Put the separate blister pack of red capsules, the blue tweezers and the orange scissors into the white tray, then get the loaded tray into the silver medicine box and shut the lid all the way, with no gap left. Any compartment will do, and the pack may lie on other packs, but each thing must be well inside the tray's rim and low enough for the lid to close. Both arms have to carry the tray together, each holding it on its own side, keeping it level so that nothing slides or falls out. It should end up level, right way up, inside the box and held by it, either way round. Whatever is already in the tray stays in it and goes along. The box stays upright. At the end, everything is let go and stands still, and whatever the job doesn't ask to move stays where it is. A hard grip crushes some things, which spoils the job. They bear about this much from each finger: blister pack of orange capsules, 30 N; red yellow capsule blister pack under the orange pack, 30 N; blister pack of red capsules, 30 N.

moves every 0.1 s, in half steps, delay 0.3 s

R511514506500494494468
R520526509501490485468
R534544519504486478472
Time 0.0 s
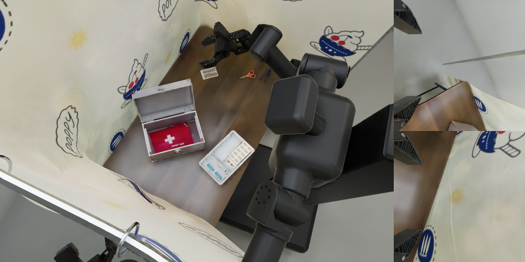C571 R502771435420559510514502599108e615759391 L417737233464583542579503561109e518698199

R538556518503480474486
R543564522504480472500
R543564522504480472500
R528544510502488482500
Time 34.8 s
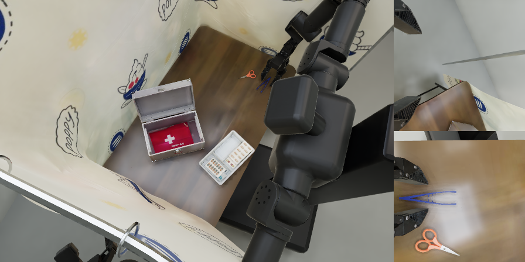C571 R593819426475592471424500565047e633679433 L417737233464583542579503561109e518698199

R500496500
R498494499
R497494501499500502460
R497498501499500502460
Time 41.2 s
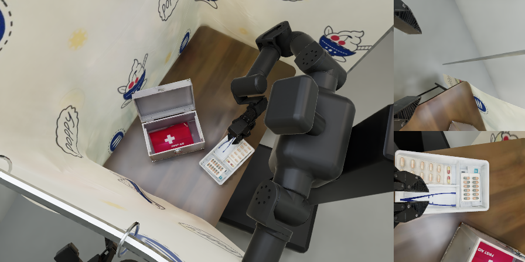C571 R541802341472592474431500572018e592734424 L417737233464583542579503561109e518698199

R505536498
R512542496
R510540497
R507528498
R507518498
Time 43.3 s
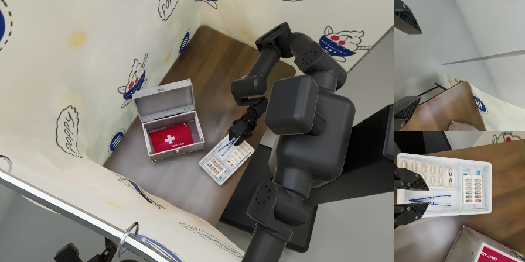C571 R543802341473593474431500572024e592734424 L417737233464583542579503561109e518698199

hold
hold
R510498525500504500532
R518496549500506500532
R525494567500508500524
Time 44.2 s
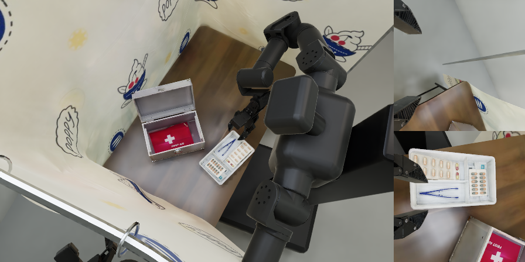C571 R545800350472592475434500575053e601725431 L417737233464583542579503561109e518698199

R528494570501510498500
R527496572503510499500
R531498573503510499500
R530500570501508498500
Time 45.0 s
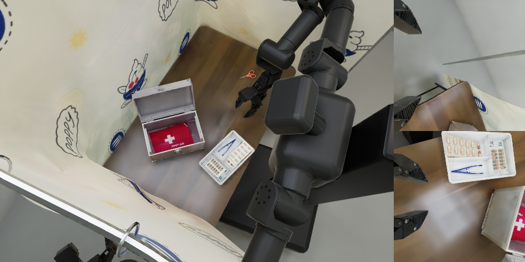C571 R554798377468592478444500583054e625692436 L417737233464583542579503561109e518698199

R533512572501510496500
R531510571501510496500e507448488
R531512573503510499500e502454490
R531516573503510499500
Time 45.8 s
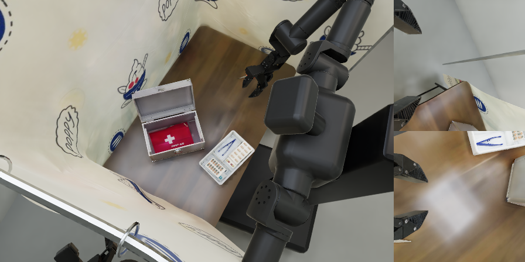C571 R564800405466592483455499589054e632671431 L417737233464583542579503561109e518698199

R528518570501510498500
R530520569501510498500
R527518565501510498500
R519512541501506498500
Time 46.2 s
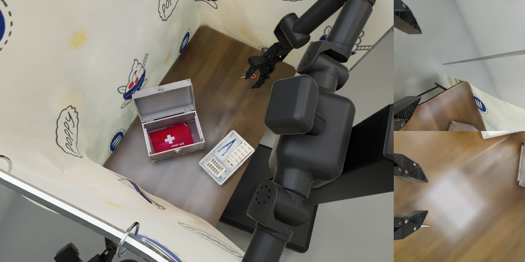C571 R568803418465592485461500592054e633669430 L417737233464583542579503561109e518698199

R514510531500504500500
R511510528500504500500
R516512531
R511508523498504499500
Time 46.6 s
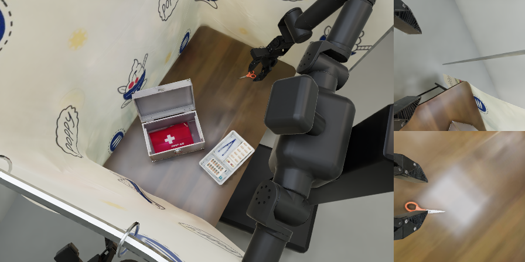C571 R572806429464593487465499594054e634669430 L417737233464583542579503561109e518698199

R510508519
R507508515500504500500
R506506513
R506506513
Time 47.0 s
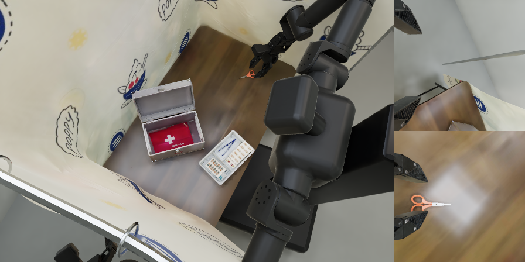C571 R574807434464593488467500595054e634670431 L417737233464583542579503561109e518698199

R506506513501502498500
R505506510
R502504505
hold
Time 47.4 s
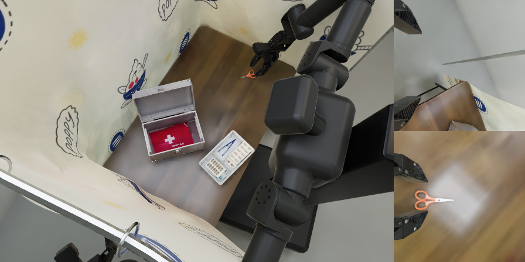C571 R575808437464593489469499595054e634671431 L417737233464583542579503561109e518698199

hold
hold
hold
hold
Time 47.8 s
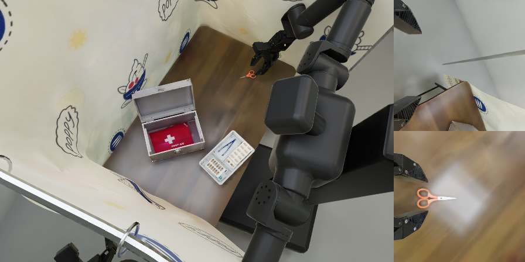C571 R576809438464593489469499595054e634672431 L417737233464583542579503561109e518698199

R476514491499502502492
R453530483499500502492
R453540483499498502494
R464542493
R485530499
R494518500
R499508504
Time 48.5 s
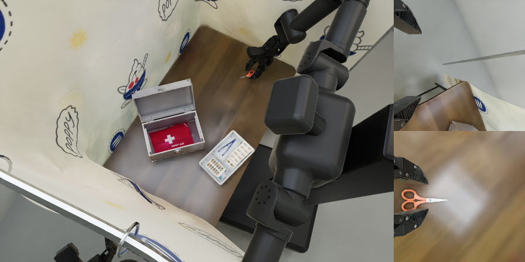C571 R570815436464593489470500595047e632678433 L417737233464583542579503561109e518698199

R500506500
R502502501501500498460
R502502501501500498460
R500500500500500500463
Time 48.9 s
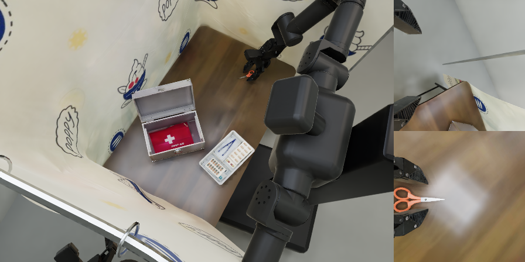C571 R568818435464592489470500595047e631682434 L417737233464583542579503561109e518698199

R499496504502500501481
R501496504502500501487
R501498503500500500487
R501498503500500500487
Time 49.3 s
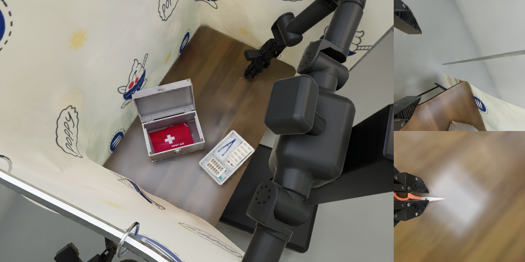C571 R568818435464593489469500595014e631682434 L417737233464583542579503561109e518698199

R501476503
R501454503
R498426506
R496410505
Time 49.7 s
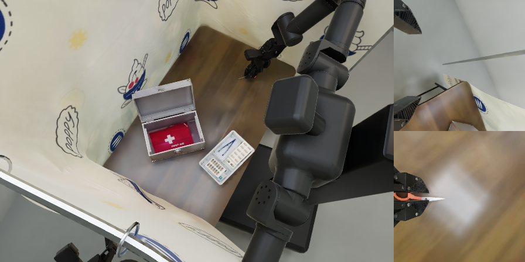C571 R568818435464593488469500595014e631681434 L417737233464583542579503561109e518698199

R495440507
R496478505
hold
hold
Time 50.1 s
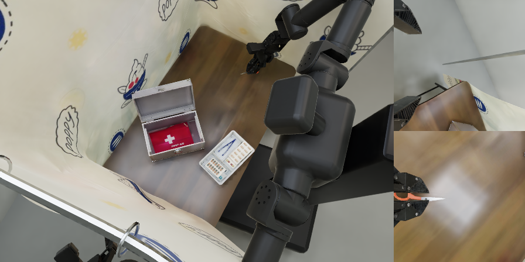C571 R568805435464593488470500595014e633671431 L417737233464583542579503561109e518698199

R501498504
R501498504
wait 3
R493496474500496500490 L513506511498500499460
R485490448500494500490 L527512525497498497460
R477486430500490500490 L535514528497500497460
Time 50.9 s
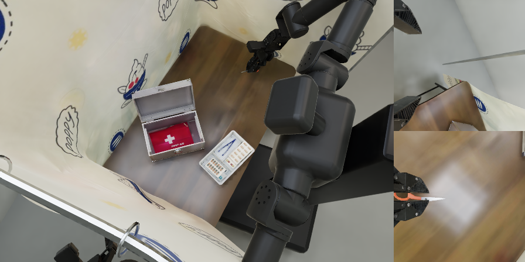C571 R568803435464593489469500595014e634669430 L417737233464583542579503561109e518698198

R477486430500490500490 L533512527497500497460
R476484427499490502490 L531514520495498496460
R483490453499494502490 L520508516496500499469
R484490451497494501490 L523510519498500499483
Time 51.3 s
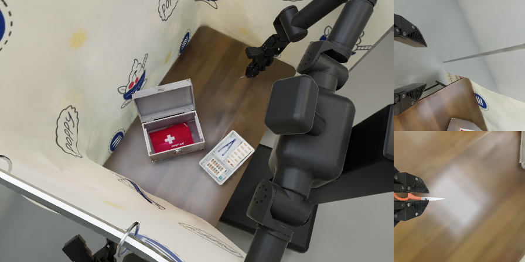C571 R566802426465593488465499594014e634668430 L422739238465584541578503562067e520697197

R481490440500492500490 L531514526499500497494
R473486422497490501490 L538520535498500495500
R480490450497494501490 L523512523
R481492453499494502490 L523508525
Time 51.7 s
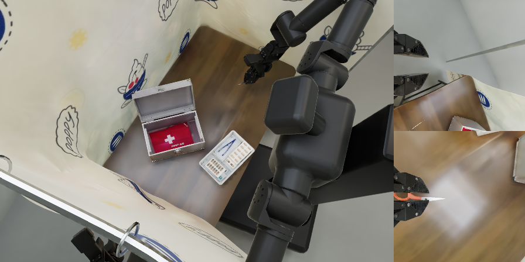C571 R563799416466593486461499592014e633669431 L427740241465586538578504563032e521698196

R480492439499492502490 L530512528499500497500e503504499
R474488420497488501490 L539518538498500495500e499504502
R482490451499492502490 L523510519
R478492449499492504490 L521506523
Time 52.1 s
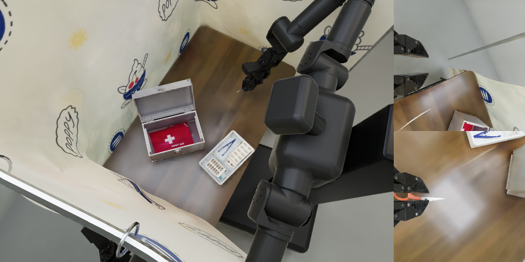C571 R560798405467593485457499590014e632672432 L432743247467587537578503563031e521701197

R480496439499492502490 L530514528499498497500
R474494420497490501490 L538518537497500497500e496486499
R480494450497494501490 L520506522
R478496449499492504490 L517502513496498499500
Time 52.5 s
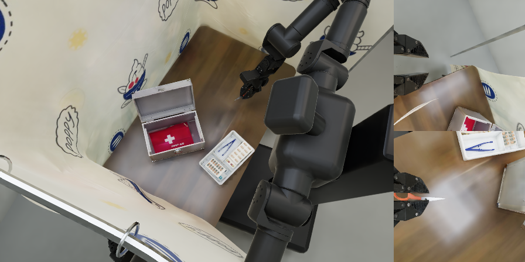C571 R557797394467593483452499588014e630678434 L438746251468588535577502564031e521702197

R477500441500492500490 L528510523
R473498418497490501490 L535512528497498497500
R475496451499492504490 L520506516e502468494
R481498448497492503490 L518508515497500497500e498482499
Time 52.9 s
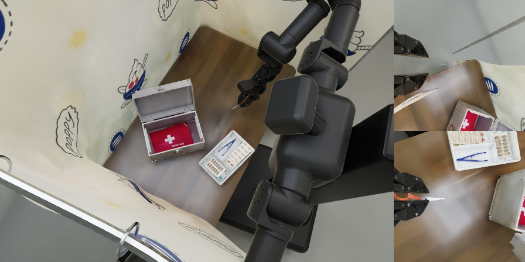C571 R554797383469593482448499585014e626688436 L444748257470589534577502564031e521700197

R477504441499492502490 L525514518
R471504423497490501490 L535518532497500497500
R479502452497494501490 L522512521
R477502451499494502490e466568481 L520512522e498482499
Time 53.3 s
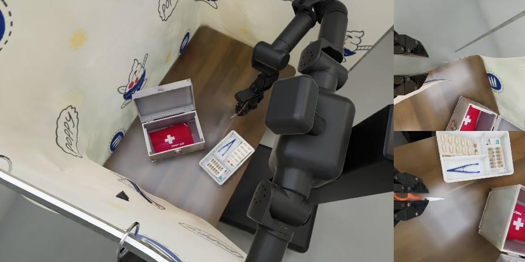C571 R550797372470593480443499582013e619702437 L449750262471590532576502564031e520696197

R479508441502492501490e452586470 L526514527499498497500e501478496
R475508416496490501490 L538524524495498496500
R484506450496494501490 L520512516
R484506451497494501490 L520512516496500499500
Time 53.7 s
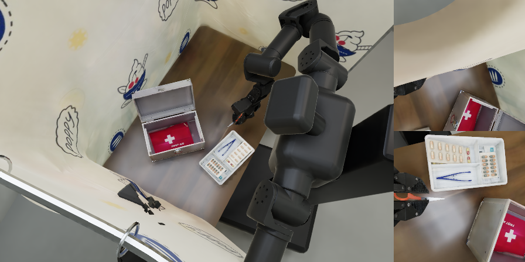C571 R546798362470593479439499579013e610717434 L455753267472591531576501565031e519697197

R481508442500492500490 L527516525497498497500
R478510420498490499490 L538522537498500495500e489506507
R484506450499494502490 L522514521e495496502
R490520458498494499490e466514483 L528518523499500497500
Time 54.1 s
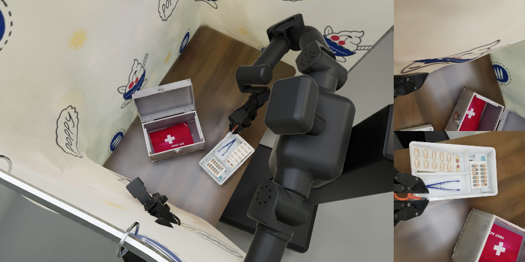C571 R542800351471593477436499577013e601730428 L460757271473592528575502566031e519696198

R487538459500494500490e463516478 L537524533497498497500
R491528467 L535524528
R500532483 L534526534498500495500
R500544494 L538530537
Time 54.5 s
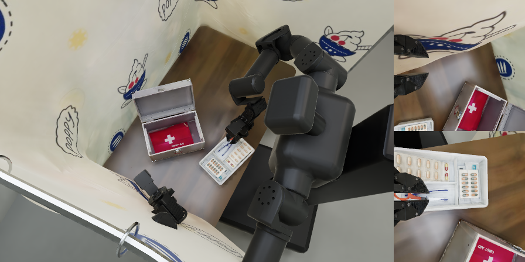C571 R539803341472593475432499574013e592737422 L466760277475593526575501567031e517698199

R508536495 L537526533
R511518493e497496503 L537526528498500495500
R503510497e493492506 L542532537496498494500
R501508503 L538526535
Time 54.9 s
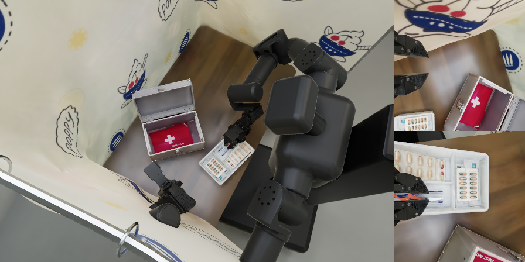C571 R538810338472593475431499573013e591739419 L473766283477594524574501567031e515702201

R499504502 L535524532497502497500
R501504498 L539532538497500497500
L539526533e488514515
R501502498500498500514 L538526531498500495500e487512517
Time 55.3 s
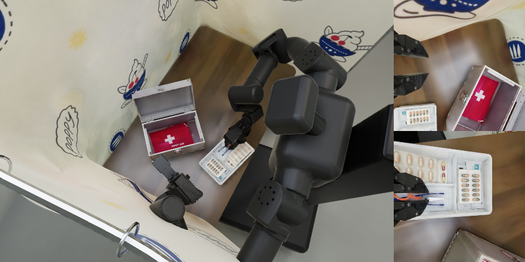C571 R538812337472593475431499573013e590739420 L479771288479595521573501568031e513707204

R501500498498498499506 L538530535495498496500
L537524533
R500486500 L535522528
R500476500 L533524527497500497500
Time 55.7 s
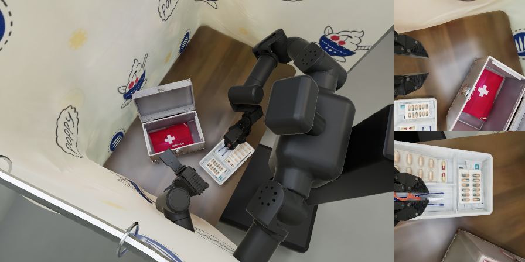C571 R538813337473593474431500572017e590739420 L486776295481596519573501569031e510711208

R496474499 L540528532498500495500e485514524
R496484501 L523516519e487496512
R496480499e485488507 L514510514
R498474499e482486508 L514510514498500499500
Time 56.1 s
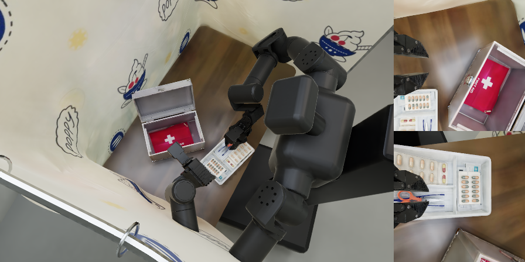C571 R539810337473593474431500572019e590738420 L493781301483597518572500569031e508716212

R497474501 L520512516
R497480501 L519510513e487496512
R497484501 L513510511e486488510
R496484501 L508506507498500499500
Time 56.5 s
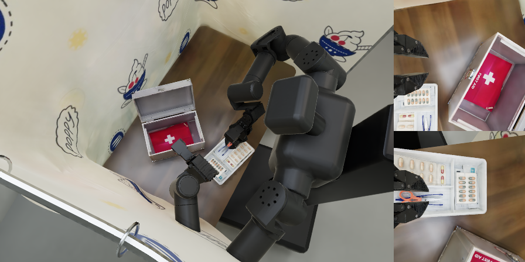C571 R539806337473593474431500572019e588736421 L496784304484597517572500569031e506717215

R498484499 L506506507
R496484501 L509506510
R498486499 L509506510
R498490499 L508504507e489486507
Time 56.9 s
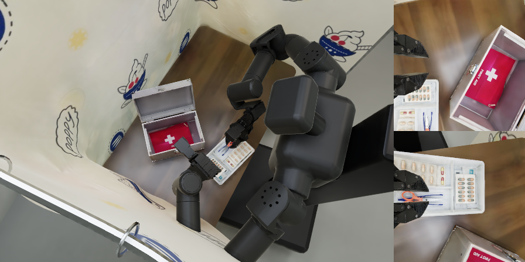C571 R539803337473593474431500572019e587735422 L499785305485598516572500569031e505716216

R498496499e490490505 L505502504e490484505
Re492492504 L496498499
L497500497
hold
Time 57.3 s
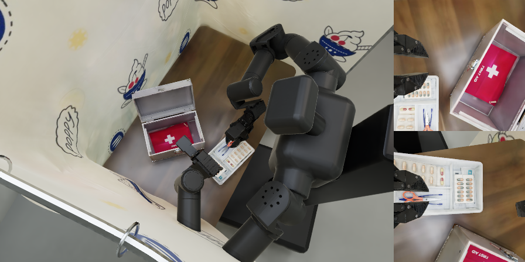C571 R539801337473593474431500572019e586734422 L500786307485598516572499569031e504716218

hold
hold
hold
R503498503502492501511 L505502498
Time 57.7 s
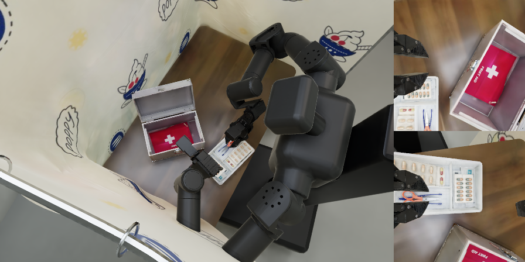C571 R538801337473593474431500572019e585734423 L500786307485598516572500569031e503715218

R506496507503482499511 L512504496
R507494509504472499509 L517506494
R506494513506466502500 L518508492
R506494513506464502500e478458520 L518508492e499488496
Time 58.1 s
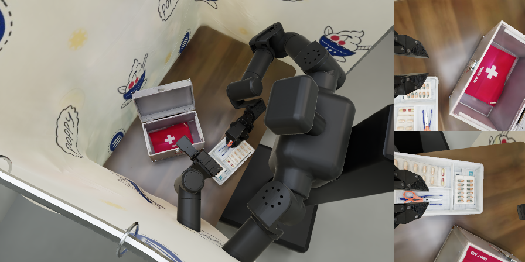C571 R539801337474593473428500569024e585733423 L500786307484597516572500569031e503715217

R508494514506464502500e477448523 L518508492e498486495
R509494516506462502500 L514504492
R513494517506462500500 L515504495
R513496516506462500500 L520508492
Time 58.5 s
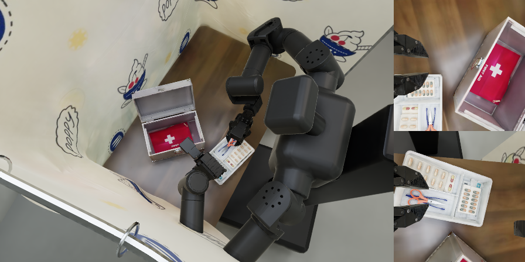C571 R541800339481594470413498550030e581727425 L504788306485598516572500569031e504714216

R513498516506462502500 L525514490
R515498516506462500500 L528516489
R517500517507464498500e476432513 L528516489
R511500517506464500500 L528516489e503494492
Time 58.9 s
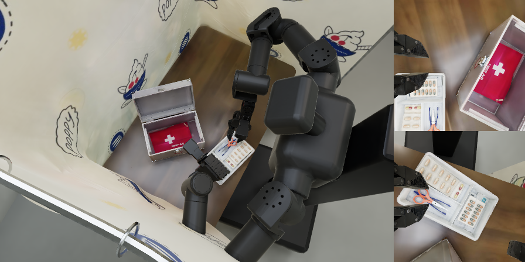C571 R543799342489594469403496524030e577717429 L506789304484597516572500569031e505714215

R513500517506462500500 L528516489e502494494
R513502517506462500500 L526514488
R513502516506462500500 L525514490
R513502517506462500500 L528516489
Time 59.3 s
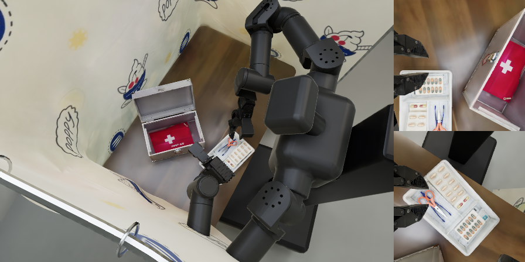C571 R546799344497595470400496498030e573705432 L511792303485597516572500569031e506714213

R511502517506464500500 L526518488
R510504519506464500500 L526520488
R511504517506462500500 L527520491
R508506518506466500500 L525518490
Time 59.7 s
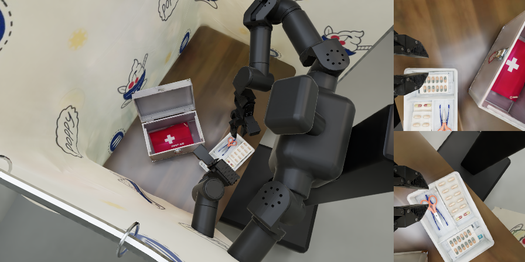C571 R548798346504596473405496471030e570695432 L515794301484597516572500569031e508714212

R507504515506472500500 L522514491
R506504513504478499500 L518512492
R504502508503488499500 L512508496
R502504507504490499500 L510508495e495496502
